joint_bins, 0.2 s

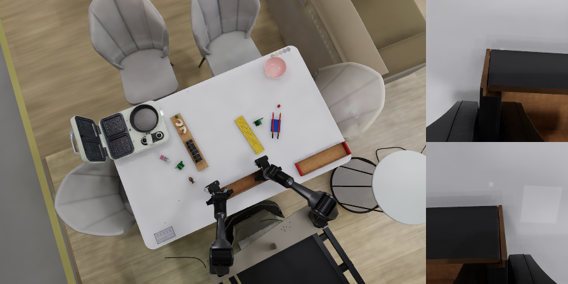R joints 28 107 -74 -2 60 29, 316 -129 40, 0 -1 -100, 1 -100 1, 8. L joints -24 107 -69 -3 55 -24, 309 150 40, 0 -1 -100, 2 -100 1, 8. Camera 401 135 1497, 13 -5 -99, -42 -91 -1

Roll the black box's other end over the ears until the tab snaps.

128 129 127 128 130 127 0 127 128 129 127 127 128 0
